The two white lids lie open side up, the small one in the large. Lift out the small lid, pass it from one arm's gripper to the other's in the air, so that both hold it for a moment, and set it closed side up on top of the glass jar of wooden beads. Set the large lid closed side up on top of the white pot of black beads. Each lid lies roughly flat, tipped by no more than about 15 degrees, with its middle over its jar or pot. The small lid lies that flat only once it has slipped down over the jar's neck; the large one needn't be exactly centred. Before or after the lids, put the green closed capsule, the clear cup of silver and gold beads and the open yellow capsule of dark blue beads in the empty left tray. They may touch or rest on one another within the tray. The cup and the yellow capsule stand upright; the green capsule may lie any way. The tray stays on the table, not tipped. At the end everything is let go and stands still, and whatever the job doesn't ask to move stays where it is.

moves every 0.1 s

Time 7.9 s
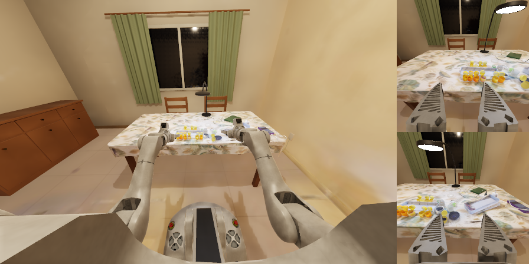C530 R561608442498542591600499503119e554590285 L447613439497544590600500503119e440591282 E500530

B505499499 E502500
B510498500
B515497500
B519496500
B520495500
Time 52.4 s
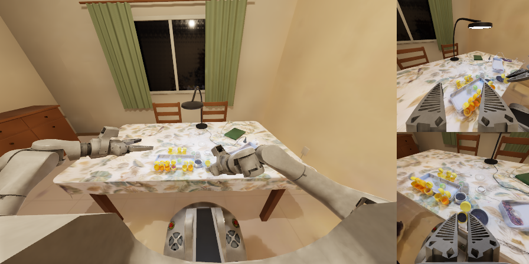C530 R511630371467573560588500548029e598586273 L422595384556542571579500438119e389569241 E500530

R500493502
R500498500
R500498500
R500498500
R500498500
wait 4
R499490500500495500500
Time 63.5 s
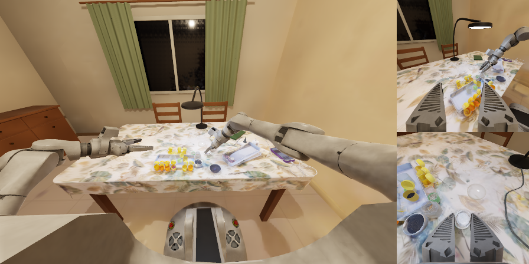C530 R512643425457584533562501579049e571559318 L422595384556542571579500438119e389569241 E500530

hold
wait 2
R501500500500500500495
R501500500500500500495
R500500500500500500492
R500500500500500500492
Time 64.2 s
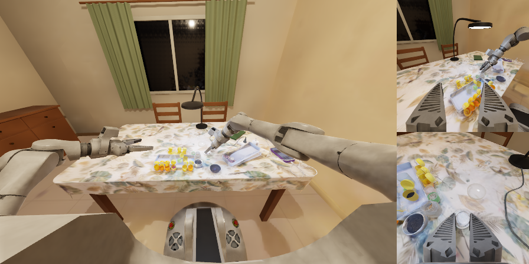C530 R512643425457584533562501579041e571559318 L422595384556542571579500438119e389569241 E500530

R500500500500500500492
R500500500500500500492
R500500500500500500495
R500500500500500500495
R500488500500500500506
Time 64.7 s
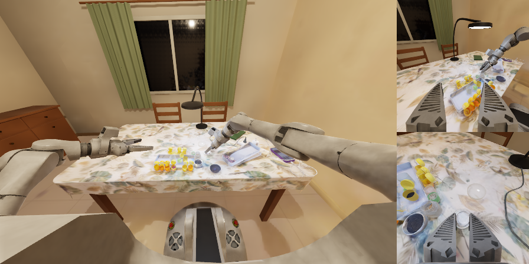C530 R513643425457584533562500579040e572559318 L422595384556542571579500438119e389569241 E500530

R500476500
R501471501
R500472502
R500483502
R498491501
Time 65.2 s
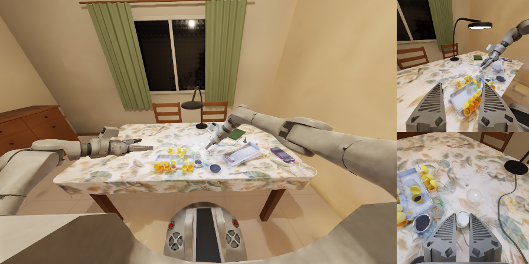C530 R513634425458584533561500579040e575556319 L422595384556542571579500438119e389569241 E500530

R498496500
R498497500
R498497500
R498497500
R499498500
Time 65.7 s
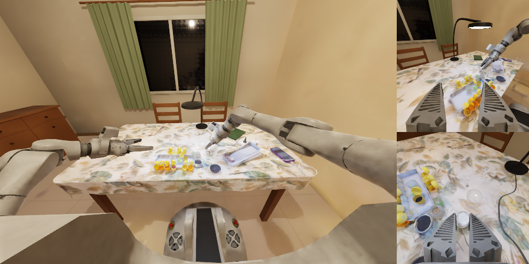C530 R513633425457584533561500579040e575555319 L422595384556542571579500438119e389569241 E500530

hold
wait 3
R498494492497501504500 L505500499500502499500
R496488484495502508500 L509499498501503497500
R497486475492503511500 L515497498502503496500
R497486469490503512500 L518496498503503496500
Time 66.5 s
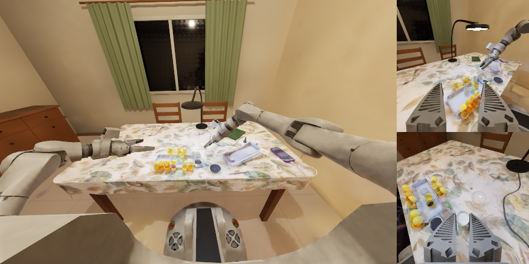C530 R510626418447580528563515576040e580556318 L425594384560539570577498436119e390570241 E500530

R500492477493502508500 L515497498502503497500e499499497
R499491477492502508500 L517498496502504496492e499498497
R495486471490503512500 L519500496503504495492
R498490478493502509500 L516499497502503496500
R499493476492502509500 L519498496502503496500
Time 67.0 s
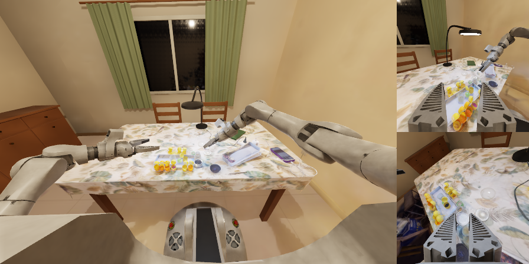C530 R509618407435573520562536570040e587557315 L434593383566532568573496431110e391571241 E500530

R495485471490503513500 L524497495503504495500
R498492478493502508500 L519498495502504495500e501501498
R500496479492502508500 L519498495502504495492e500500499
R496487476490504513500 L521499496503504495492
R497488475488504515500e516505487 L526497495504505494492
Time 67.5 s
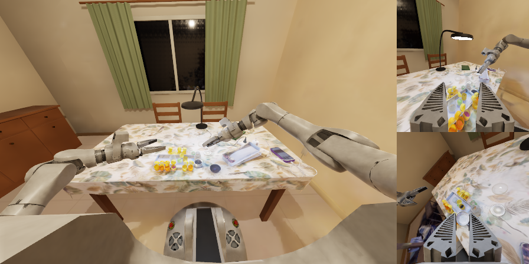C530 R506609395421560513555559559040e591560311 L445592381573523564567493426101e393574241 E500530

R498494476488504514500e515504488 L527496495504505493500
R503491487490505514500 L527494496504505493493
R502493488489505514500 L528494495504505493500e504505504
R500494490488504515500 L528493495504505493494e503503505
R499495490488504516500 L525496496504505493500
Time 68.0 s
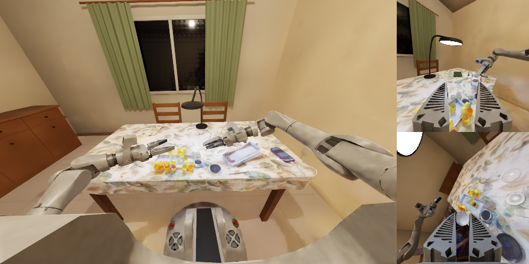C530 R506603388409540509539582541040e595563306 L460591378581510558559491419090e396578243 E500530

R498495491488504516500 L525496496504505493494
R499496491488504515500e502506493 L527493496504505493495
R499495492488504515500e503506493 L527493496504505493493
R502494496490505514500 L527493496504505493500e505504511
R500493495490505515500 L526493496505505493494e503502512
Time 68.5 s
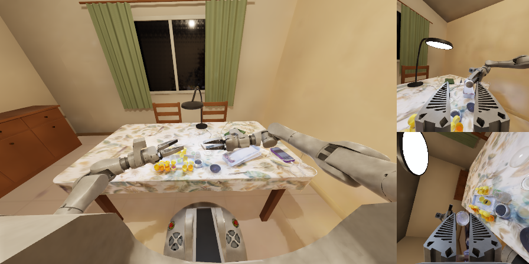C530 R505598385402515510517596521040e595567303 L474589375587496550549490414078e400582247 E500530

R499496492488504515500 L524495497505505494500
R499496491488504516500 L525494497504505494494
R499495491489504515500 L525492497504504493500
R499500493492502509500e502506492 L515494498503503495500
R499501494493502508500e503504493 L513496498503503496500e499498510
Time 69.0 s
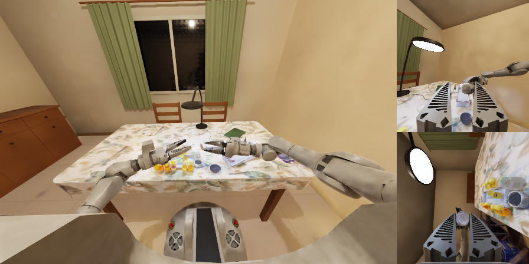C530 R504594381401494514495600502040e594573299 L485587373589485543542490410071e404585252 E500530

R502495499494504509500 L515496498503503496500e498496511
R501499496493503509500 L512497500502502498500
R500504496496501505500 L506496501
R500500497496501505500 L506496501502501498493
R499500495494502506500e503504492 L508497500502501497493
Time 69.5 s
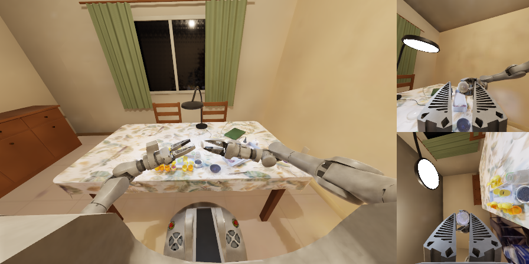C530 R505591380403483519481598494040e593576296 L490587373590481539538491408065e405584256 E500530

R499501495494502507500e505504491 L508497499502501497500e497496508
R500504496495501505500 L507497499e494494508
R501499500497502504500 L501498502
R500498498497501504500 L503497501501501499500
R499501496496501504500 L506497499
